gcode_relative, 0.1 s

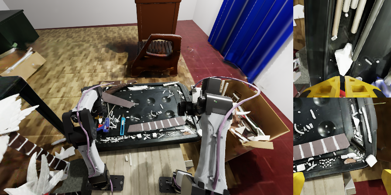R 279 -246 253, 50 -2 -87, -1 -100 1, 94. L 353 302 42, -10 18 -98, 32 -93 -20, 5. Camera -58 -45 754, 64 3 -77, 3 -100 -2

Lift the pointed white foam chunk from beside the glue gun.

T2 G91 G1 X0.0 Y0.0 Z0.0 A0.0 B0.0 C0.0 S0.0
